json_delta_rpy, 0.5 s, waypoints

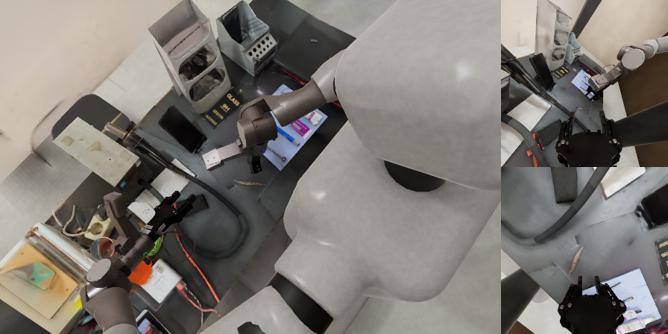R 277 -42 67, 1 5 -100, 85 -53 -2, 27. L 329 173 198, 9 -95 -31, -76 -27 60, 56. Camera 56 219 1112, 20 -23 -95, -76 -65 0

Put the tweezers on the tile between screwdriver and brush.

{"right": {"position": {"x": -21.3, "y": 36.8, "z": -0.5}, "rotation": {"roll": -3.0, "pitch": 1.1, "yaw": -25.0}, "grip": 0.36}, "left": {"position": {"x": -0.6, "y": 0.5, "z": -0.8}, "rotation": {"roll": 0.1, "pitch": 0.0, "yaw": 0.1}, "grip": 0.82}}
